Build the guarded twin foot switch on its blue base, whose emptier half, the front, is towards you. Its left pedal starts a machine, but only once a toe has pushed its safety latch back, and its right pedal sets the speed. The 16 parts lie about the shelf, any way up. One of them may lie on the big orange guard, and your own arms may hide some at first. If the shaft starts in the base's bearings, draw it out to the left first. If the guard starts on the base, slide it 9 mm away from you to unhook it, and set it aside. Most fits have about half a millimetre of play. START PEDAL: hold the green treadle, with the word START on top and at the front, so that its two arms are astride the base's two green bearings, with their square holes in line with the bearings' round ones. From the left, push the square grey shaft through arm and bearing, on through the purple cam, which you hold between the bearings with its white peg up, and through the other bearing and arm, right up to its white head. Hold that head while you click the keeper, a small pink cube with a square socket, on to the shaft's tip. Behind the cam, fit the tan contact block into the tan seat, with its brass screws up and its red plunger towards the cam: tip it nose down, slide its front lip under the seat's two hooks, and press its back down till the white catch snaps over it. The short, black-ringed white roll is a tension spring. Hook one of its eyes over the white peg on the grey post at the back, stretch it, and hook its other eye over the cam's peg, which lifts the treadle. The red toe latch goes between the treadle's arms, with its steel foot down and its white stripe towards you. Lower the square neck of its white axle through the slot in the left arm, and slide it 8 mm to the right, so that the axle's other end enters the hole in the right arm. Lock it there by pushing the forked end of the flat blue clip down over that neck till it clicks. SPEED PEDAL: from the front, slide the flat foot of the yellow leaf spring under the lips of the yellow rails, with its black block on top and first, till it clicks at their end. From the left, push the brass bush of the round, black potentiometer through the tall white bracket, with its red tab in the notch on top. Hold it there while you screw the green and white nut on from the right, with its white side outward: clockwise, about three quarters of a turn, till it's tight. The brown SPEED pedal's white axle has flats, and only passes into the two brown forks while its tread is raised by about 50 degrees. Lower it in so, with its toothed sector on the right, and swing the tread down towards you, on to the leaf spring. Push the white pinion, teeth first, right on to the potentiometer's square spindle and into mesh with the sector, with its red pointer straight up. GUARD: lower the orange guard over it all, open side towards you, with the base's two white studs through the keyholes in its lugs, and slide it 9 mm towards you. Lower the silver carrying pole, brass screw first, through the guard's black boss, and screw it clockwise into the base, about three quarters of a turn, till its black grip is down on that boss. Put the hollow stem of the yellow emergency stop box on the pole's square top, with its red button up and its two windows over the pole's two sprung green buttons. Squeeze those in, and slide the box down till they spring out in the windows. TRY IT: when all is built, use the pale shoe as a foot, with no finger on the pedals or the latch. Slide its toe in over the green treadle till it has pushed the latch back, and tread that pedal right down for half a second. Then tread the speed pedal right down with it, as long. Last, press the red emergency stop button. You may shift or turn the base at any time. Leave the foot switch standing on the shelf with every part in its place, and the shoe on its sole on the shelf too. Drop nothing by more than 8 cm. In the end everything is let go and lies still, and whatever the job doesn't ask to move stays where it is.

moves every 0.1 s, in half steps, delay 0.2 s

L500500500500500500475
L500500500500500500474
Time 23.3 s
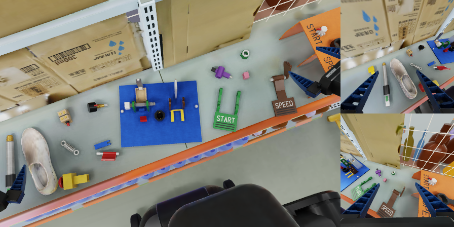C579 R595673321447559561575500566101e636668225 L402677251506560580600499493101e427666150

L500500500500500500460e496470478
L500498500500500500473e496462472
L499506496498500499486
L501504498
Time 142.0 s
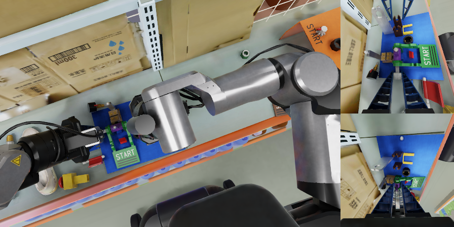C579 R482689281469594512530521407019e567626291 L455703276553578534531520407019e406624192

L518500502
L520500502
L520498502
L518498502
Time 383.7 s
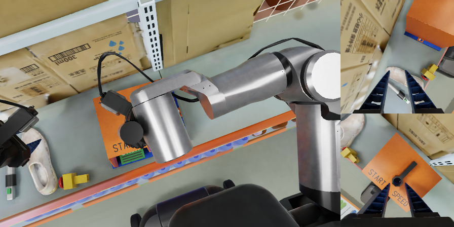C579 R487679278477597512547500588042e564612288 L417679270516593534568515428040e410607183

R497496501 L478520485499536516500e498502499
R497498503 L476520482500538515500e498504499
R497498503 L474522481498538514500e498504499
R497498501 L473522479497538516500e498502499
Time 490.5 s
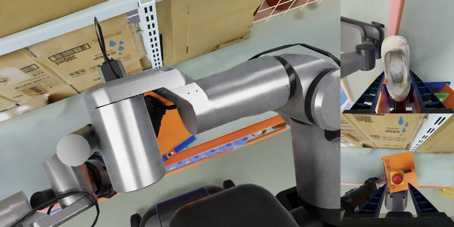C579 R487650278490596524591499541059e554595277 L463710247505600505444499583064e411614205

L501508498
L501508498
L494500494
L487492489
L479484485
L479480485
L480478490503500499490
L482478490
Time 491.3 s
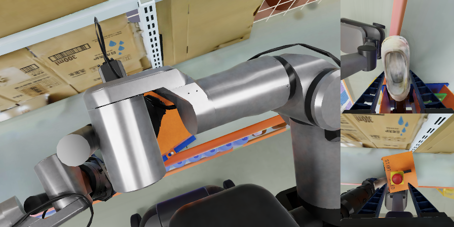C579 R487650278490596524591499541059e554595277 L460708245506600504444500583064e410613200

L487484494
L483492493
L476498488
L473500485
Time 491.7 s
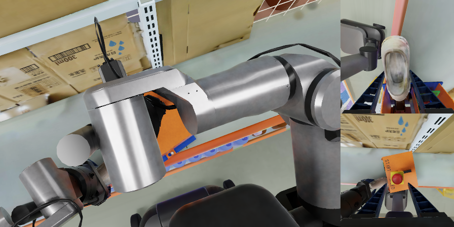C579 R487650278490596524591499541059e554595277 L457705243506600505444499583064e409611193

L476502484
L476502484
L476502484
L479500485
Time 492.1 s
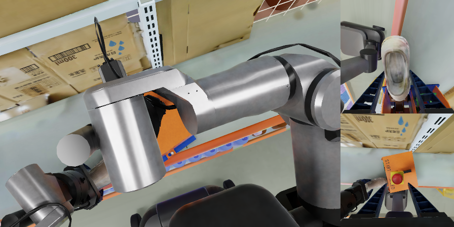C579 R487650278490596524591499541059e554595277 L452705241506600505444499583064e409610188

L481502500
L481506515
L479508521497498501490
L481508519
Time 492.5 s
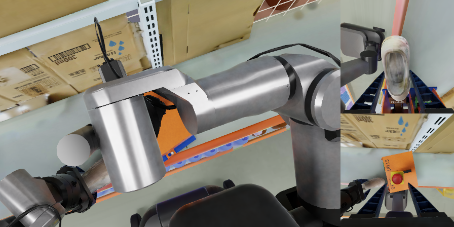C579 R487650278490596524591499541059e554595277 L448705240506600505444499583064e409610184

L480506517497500503490
L480506517
L482506517
L482508517499500502490
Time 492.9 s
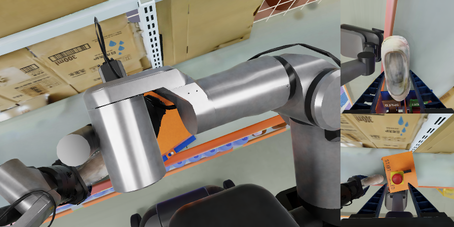C579 R487650278490596524591499541059e554595277 L443706244504600504444499583064e409611187

L482508517
L481508519497500503490
L481510519
L483510520
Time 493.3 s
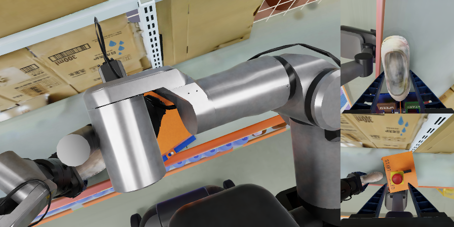C579 R487650278490596524591499541059e554595277 L440707248503600503444499583064e409612190

L481508519497498501490
L488516513
L494526505
L498520499499500502516
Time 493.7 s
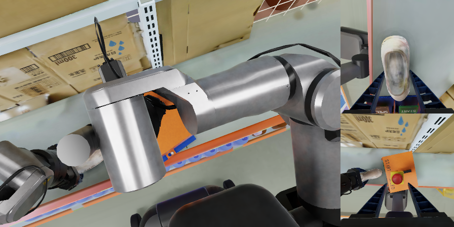C579 R487650278490596524591499541059e554595277 L436710252502600501443500582064e409613194

L498508499499500502516
L498504499500502500514
L500502500
hold
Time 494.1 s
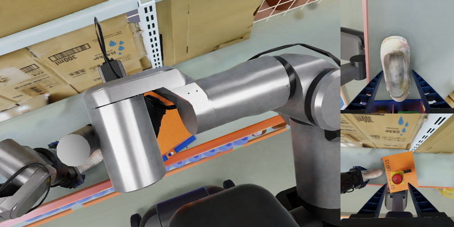C579 R487650278490596524591499541059e554595277 L436712252501600501444499583079e409614196

hold
hold
L499488497
L499476497
L499468502
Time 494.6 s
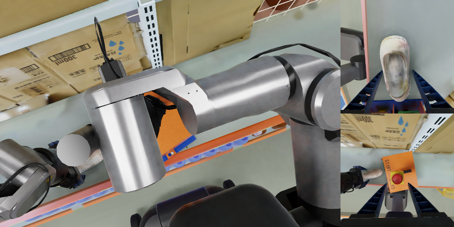C579 R487650278490596524591499541059e554595277 L436712252501600501444500583079e409614196

L501468504
L501468503
L499468502
L499466502
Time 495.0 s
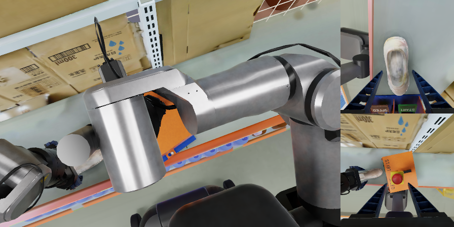C579 R487650278490596524591499541059e554595277 L435707252501600501444500583079e409612194

L499466502
L499468504
L499468502
L499478502
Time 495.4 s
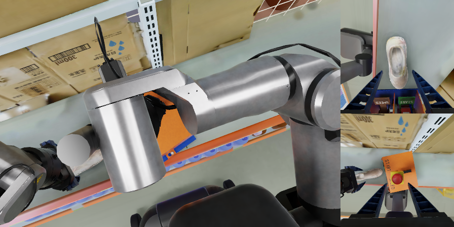C579 R487650278490596524591499541059e554595277 L435701252501600501444500583079e409610192

L499490504
hold
hold
hold
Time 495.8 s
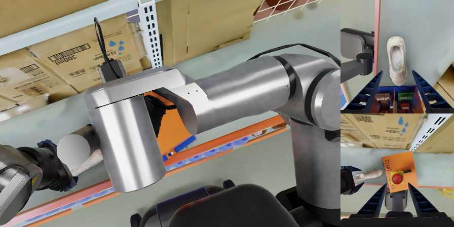C579 R487650278490596524591499541059e554595277 L435697252501600501444500583079e409609191

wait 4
R498496506500500500481
R497494510500500500481
R496494511500502500489
R496496511
R498498508500500500460
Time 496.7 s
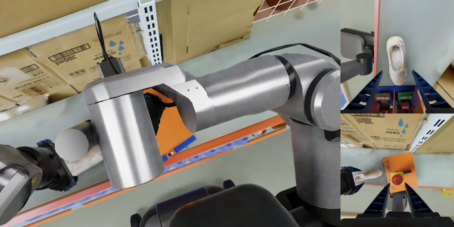C579 R487649279490597524591499541041e553595277 L435697252501600501444500583079e410609191

R499498502500500500460
R500500500500500500473
R500500500500500500493
hold
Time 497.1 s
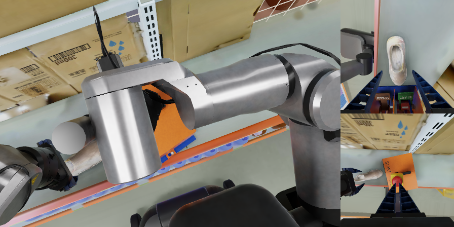C579 R486649280490597524591499541003e553595277 L435697252501600501444500583079e410609191

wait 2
R500504500
R500508500
R500510500
R501510503
R501510503
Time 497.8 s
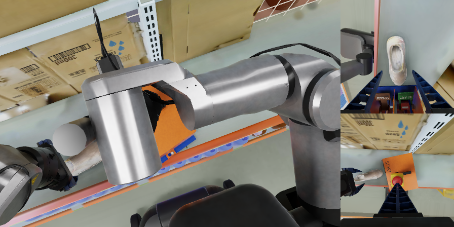C579 R486649280490596524591499541000e553595277 L435697252501600501444500583079e410609191

R502512501
R502512501
R501510503
R501510503
